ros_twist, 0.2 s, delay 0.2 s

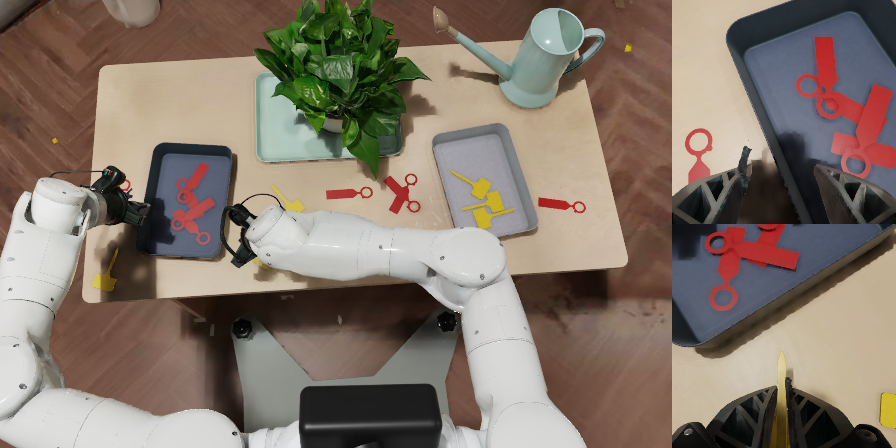R 413 206 66, 28 36 -89, 77 -63 -1, 5. L 488 454 81, 40 -22 -89, -48 -88 0, 41. Camera 74 30 1177, 31 0 -95, -1 -100 0

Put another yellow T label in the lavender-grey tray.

right_twist: {linear: {x: 0.028, y: -0.158, z: 0.035}, angular: {x: 0.00, y: 0.00, z: -0.05}}
right_gripper: {position: 0.000}
left_twist: {linear: {x: 0.007, y: -0.155, z: -0.006}, angular: {x: 0.03, y: 0.04, z: -0.18}}
left_gripper: {position: 0.041}
